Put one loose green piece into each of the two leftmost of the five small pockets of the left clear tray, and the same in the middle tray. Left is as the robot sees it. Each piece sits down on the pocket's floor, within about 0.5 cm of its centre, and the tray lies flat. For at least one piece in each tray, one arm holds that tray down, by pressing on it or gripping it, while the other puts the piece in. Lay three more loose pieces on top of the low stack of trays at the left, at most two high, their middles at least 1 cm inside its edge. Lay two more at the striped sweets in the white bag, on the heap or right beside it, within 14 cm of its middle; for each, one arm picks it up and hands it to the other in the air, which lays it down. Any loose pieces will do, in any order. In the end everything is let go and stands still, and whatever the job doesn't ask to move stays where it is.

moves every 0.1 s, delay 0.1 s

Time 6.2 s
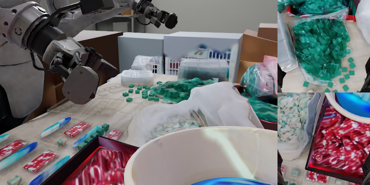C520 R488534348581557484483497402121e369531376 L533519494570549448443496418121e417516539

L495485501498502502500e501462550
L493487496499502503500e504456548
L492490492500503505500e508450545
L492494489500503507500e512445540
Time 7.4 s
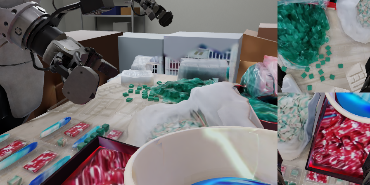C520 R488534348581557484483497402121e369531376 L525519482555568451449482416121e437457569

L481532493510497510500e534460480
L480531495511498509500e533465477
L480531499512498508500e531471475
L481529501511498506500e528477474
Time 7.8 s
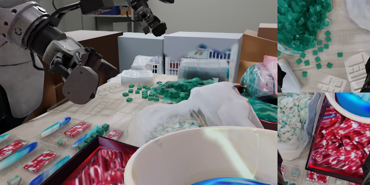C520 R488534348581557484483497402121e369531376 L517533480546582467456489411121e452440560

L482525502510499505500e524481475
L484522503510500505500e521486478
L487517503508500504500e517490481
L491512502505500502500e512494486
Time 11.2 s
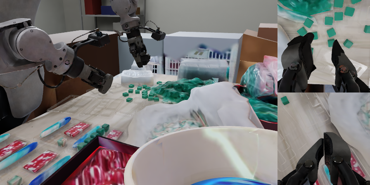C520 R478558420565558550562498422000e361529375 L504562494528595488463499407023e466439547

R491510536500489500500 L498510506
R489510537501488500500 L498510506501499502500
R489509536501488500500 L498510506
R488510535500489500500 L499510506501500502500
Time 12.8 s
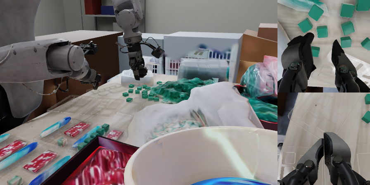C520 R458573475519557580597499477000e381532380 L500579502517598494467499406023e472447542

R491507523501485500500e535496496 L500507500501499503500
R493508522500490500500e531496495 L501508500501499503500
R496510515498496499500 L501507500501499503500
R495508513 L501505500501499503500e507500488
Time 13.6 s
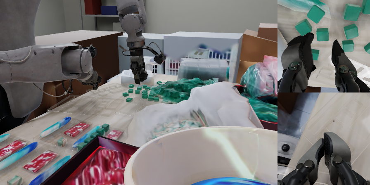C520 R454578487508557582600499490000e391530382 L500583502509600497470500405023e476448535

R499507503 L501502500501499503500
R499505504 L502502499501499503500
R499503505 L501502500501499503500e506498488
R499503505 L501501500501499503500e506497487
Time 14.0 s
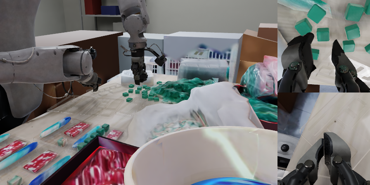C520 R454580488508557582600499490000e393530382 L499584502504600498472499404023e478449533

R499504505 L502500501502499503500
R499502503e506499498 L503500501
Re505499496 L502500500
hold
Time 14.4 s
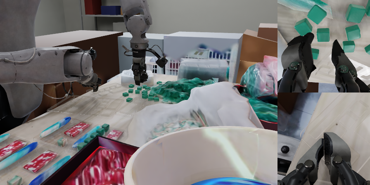C520 R453581489508557582600499490000e394530382 L500584502501600500473500404023e479448530

hold
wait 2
R501503499 L501503499
R501506499 L502506499500498499500
R502508498 L501507500
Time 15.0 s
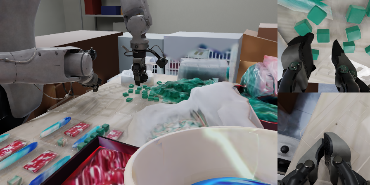C520 R453582489508557582600499491000e395530382 L500585502501600500473500404023e479449530

R501505499 L501505500
R501502500 L501506500e504501491
L502507499e505502489
L501508502
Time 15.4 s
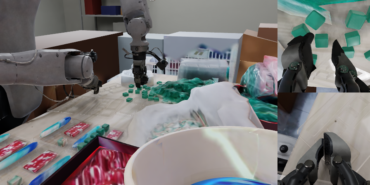C520 R454583488508557582600499490000e395530382 L500587501502600500475500403023e480450528

L501505502
hold
hold
hold
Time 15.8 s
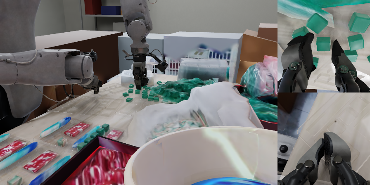C520 R454583489508557582600499490000e395530382 L501589502502600500474501403023e481451527

hold
L500500500500499500477
L500500500500499500477
L500500500500500500483
L500500500500500500483
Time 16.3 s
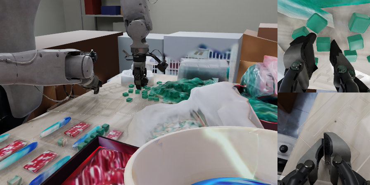C520 R454583489508557582600499490000e395530382 L501589502502600500475500403017e480451527

L500500500500500500483
L500492500
R500501499 L500484500
L488479501500504500490
L475479502500507500490
L480487501500505501490
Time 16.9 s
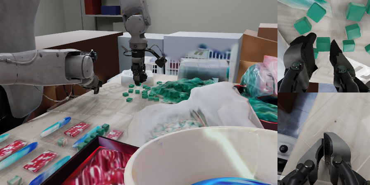C520 R454583489508557582600499491000e395530382 L496582502502600500470501405017e479446529

L479494501499505500490
L471497502500507500490
L471499502500505501490e499494501
L478499501500506500490
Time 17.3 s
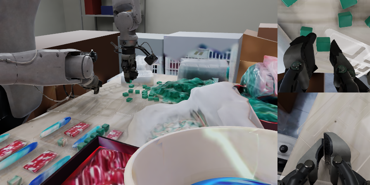C520 R454583489508557582600499491000e395530382 L486581503501600500463500407017e477443531

L477499502500508500490
Re504499496 L475500502500510501490
Re504499496 L479501502500510501490
L484501501500509500490
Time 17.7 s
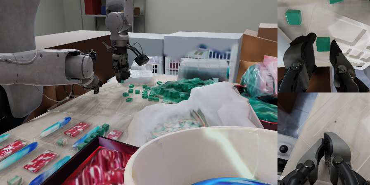C520 R454583489508557582600499491000e396529382 L479581504502600500453500412017e478442531

L485502501500509500490
L488503501500509500490
L489503501500509501490
L491503501500509501490
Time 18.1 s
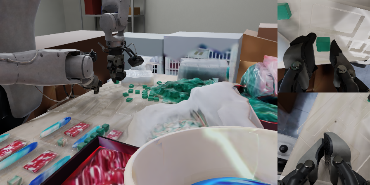C520 R454583489508557582600499491000e396529381 L474582504502600499442500419017e478442528

L493503501500510501490
L493504501501510501490
L494504501501509500490
L494503501500509500490
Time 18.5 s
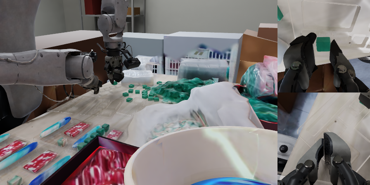C520 R454583489508557582600499491000e396529381 L472583504502600499430500428017e480442525

L493503502500509500490
L495502501500506501490
L496501501
hold
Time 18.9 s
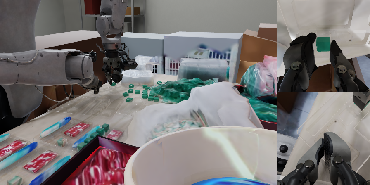C520 R454583489508557582600499491000e396529381 L471584504501600499425500434017e481443523

hold
L500503502
L500505503
L500504502
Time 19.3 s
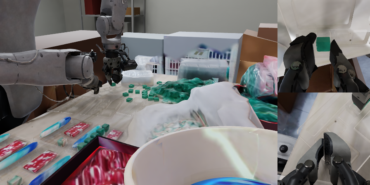C520 R454583489508557582600499491000e396529381 L471585505501600499425500434017e481444523

L500505500
L500506499
L499504499
hold
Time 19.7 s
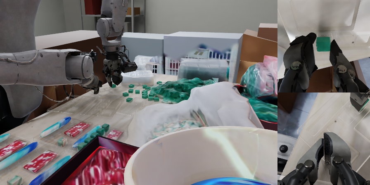C520 R454583489508557582600499491000e396529381 L470587505501600499425500434017e481445522

hold
hold
L500500500500499499514
L500500500500499500509
L499500499500500501507
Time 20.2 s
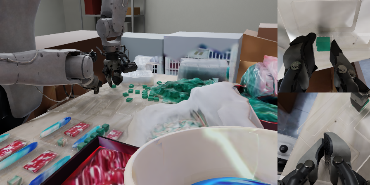C520 R454583489508557582600499491000e396529381 L471587505501600499425500434022e481446522

hold
hold
hold
L501492500
L501484500
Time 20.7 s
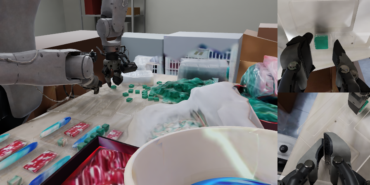C520 R454583489508557582600499491000e396529381 L470587505501600499425500434026e481445522

L514483493500495499500
L526486486500491499500
L524491486499494499500
L522496487499493499500
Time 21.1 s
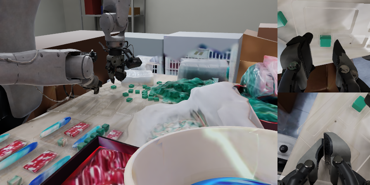C520 R454583489508557582600499491000e396529381 L476581502501600500430500429026e480441523

L522499488500490500500
L523501487500489500500
L519502489500489500500
L514503491499490500500
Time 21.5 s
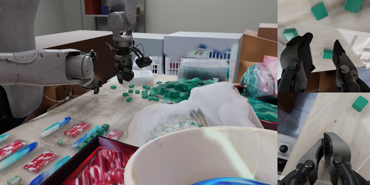C520 R454583489508557582600499491000e396529381 L485581497501600500442500419026e480441523

L512504493499490500500
L509505495500489500500
L508505496500488500500
L505504496500489500500
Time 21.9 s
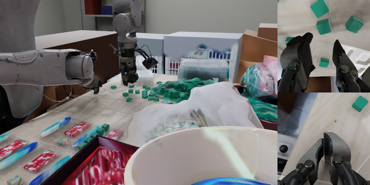C520 R454583489508557582600499491000e396529381 L489583495501600499455500410026e481444523

L504504497500489500500
L504504497500489500500
L504505498500489500500
L504505497500489500500
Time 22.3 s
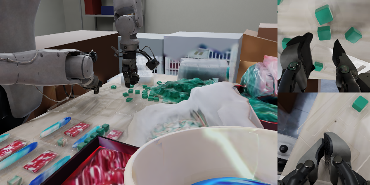C520 R454583489508557582600499491000e396529381 L490584494501600500470501405026e481447524

L504504498500489500500e501504497
L503502498499493499500e501501496
hold
hold
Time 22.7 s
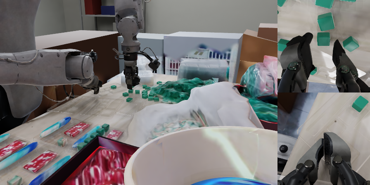C520 R454583489508557582600499491000e396529381 L491585493502600500480500402026e481448524

hold
hold
L500502499
L499504500500501500500
L499507500
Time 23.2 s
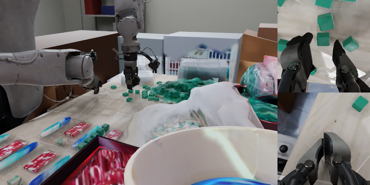C520 R454583489508557582600499491000e396529381 L491586493502600500480500402026e481448524

L500508500
L500509500e504504489
L500505500e503501490
L500502502
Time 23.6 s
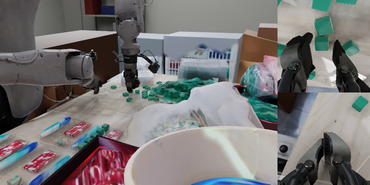C520 R454583489508557582600499491000e396529381 L491588493502600499479500402026e482450522

L501501502
hold
L500500501500500500474
L499500500500500500474
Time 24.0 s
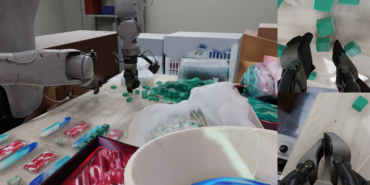C520 R454583489508557582600499491000e396529381 L491588493502600500479500402022e482450521

L500500500500500500483
L500500500500500500483
L500500500500500500483
L500492500
L500485500
L492480510500505500490
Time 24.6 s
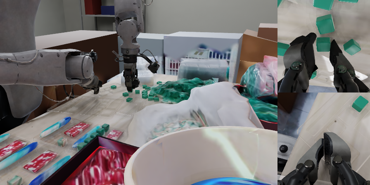C520 R454583489508557582600499491000e396529381 L491587493502600500479500402017e482448522

L484479519500509500490
L479487523500510501490
L481494521500511500490
L484499519501511500490
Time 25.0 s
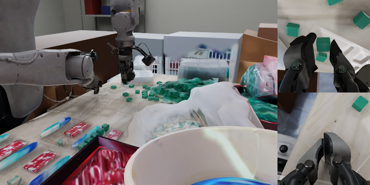C520 R454583489508557582600499491000e396529381 L485581500501600499467500406017e480441525

L486501515500510500490
L490501512500511500490
L491502511500511500490
L494502508500511500490
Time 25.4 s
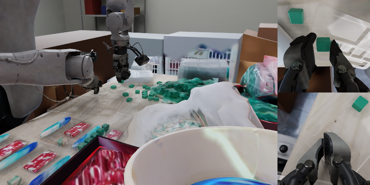C520 R454583488508557582600499491000e396529381 L480581506501600499453500412017e479440526

L494503507500511500490
L495503505500511500490
L495503505501511500490
L496504504501511500490
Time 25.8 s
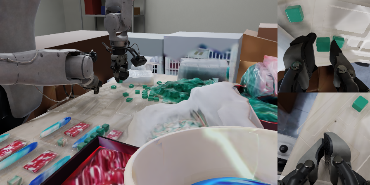C520 R454583488508557582600499491000e396529381 L478582508501600499439500420017e480440524

L495504503500511500490
L495504504500511500490
L496503505500511501490
L497502503500507501490
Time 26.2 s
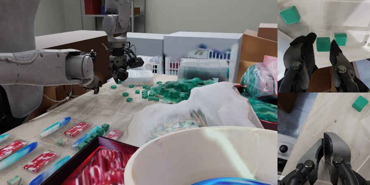C520 R454583488508557582600499491000e396529381 L476584509501600499426500433017e481441521

L500501502
hold
hold
L501503500
L501506500500499500490
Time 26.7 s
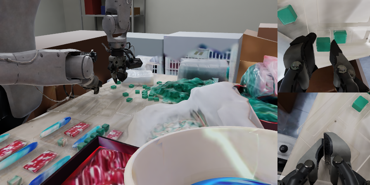C520 R454583488508557582600499491000e396529381 L476584510501600499425500434017e481441520

L501508500
L501508500
L500505499
hold
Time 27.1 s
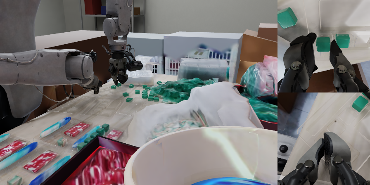C520 R454583488508557582600499491000e396529381 L476587510501600499425500433017e482443520

hold
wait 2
L500500500500500499514
L500500500500500500509
L499500500500500501507
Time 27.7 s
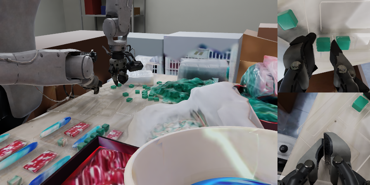C520 R454583488508557582600499491000e396529381 L477587510501600499425500433022e482444519

hold
hold
hold
R500492500 L500492500
R500484500 L500485499
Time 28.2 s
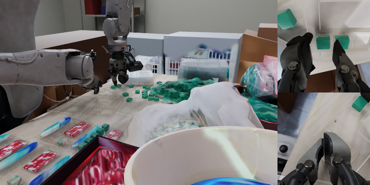C520 R454583488508558581600499491000e396529380 L476586510501600499425500433026e482443519

R504479488501502500500 L503484493
R508477477502504500500 L506487487500501499500
R507486479501503499500 L505492488
R507492478501502499500 L505495486
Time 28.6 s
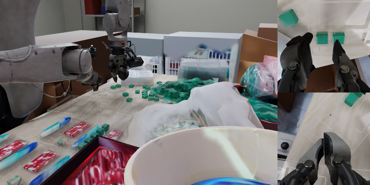C520 R455578482510558581599500487000e394529376 L477582507501600499425500434026e481439519

R508494472502502500500 L506497484
R511496465501503500500 L509497480
R508496477 L507498487500501500500
R508495478501502499500 L506499488
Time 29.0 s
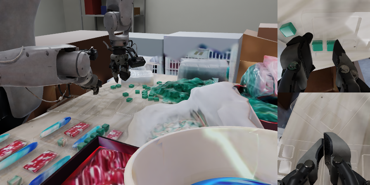C520 R458578470512558580599500485000e391528368 L479581501501600499425500434026e481438516

R509494473502503499500 L506500485
R512496465501504499500e498491473 L508500480500502500500
R508496478e502492480 L505500487
R508496477500501499500 L505501488
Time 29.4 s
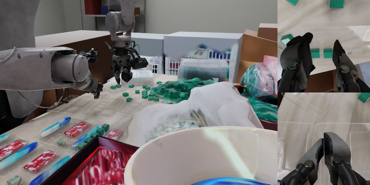C520 R461578459516558580598500480000e390526361 L482580495501600499424500435026e482438512

R507494474502502499500 L505502486
R508496475501503499500 L505501486
R508496477501503499500 L505502488500501499500
R508495478501504500500 L505503488500502500500
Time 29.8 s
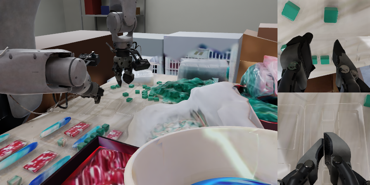C520 R463578449519558579597499477000e389524354 L484581490501600499423500436026e483439510

R508496478501505500500 L504504487
R506497482501504499500e497492486 L504504489
R504498487502504499500e498493488 L502505493500501500500
R504499488501504499500 L502505494
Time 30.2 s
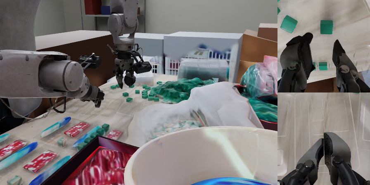C520 R466578439525558578596499470000e386521349 L485583485501600499422500437026e484441507

R503500493501504500500 L502504496500502500500
R502500496501504500500 L502503496
R502500499501504500500 L501503497
R501501501502504499500 L501503498500502500500
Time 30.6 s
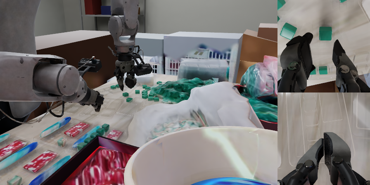C520 R467580436529558576594500465000e385520348 L486584484501600499421500438026e484443505

R501501503502504499500 L501503498
R500502503501504500500 L501502498
R501502503501505500500 L500502498500502500500
R501502504501505499500 L501502498
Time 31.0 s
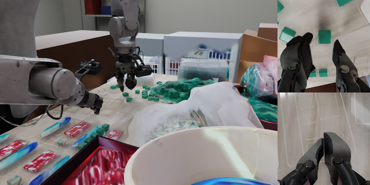C520 R467582435534558574591499459000e382521348 L486585483501600499420501440026e484444504

R500498505 L500502498
R500495506 L500501499
R501495504
R501495504
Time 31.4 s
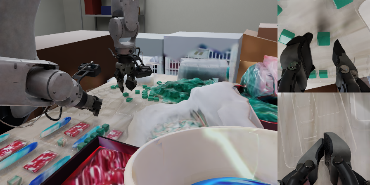C520 R467583435536558573590499456000e381521349 L486585482501600499420500441026e484444504

R501495504
R501497503
R501498502
R501498501
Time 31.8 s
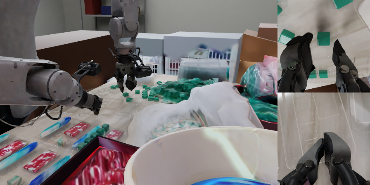C520 R467582436536557573590499456000e381522349 L486585482501600499420500441026e484444504

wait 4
R499503501 L500501500
R498505502 L500503500
R497507502 L499504500
R496506501 L499505499
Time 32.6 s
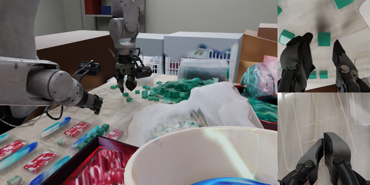C520 R467583437537557574590499457000e381522349 L486586483501600499419500441026e484445503

R497504500 L500507499
R498503500 L501508499
R499503500 L500505500
R499503500 Le500500494
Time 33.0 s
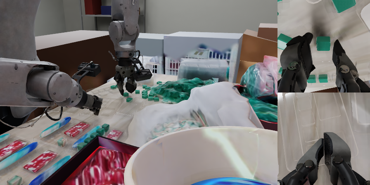C520 R467583437537557574590499456000e381522349 L486589483501600499419500441026e485447502

R499502499 Le500498494
R499502499
R499502499 L502499500
L502499500
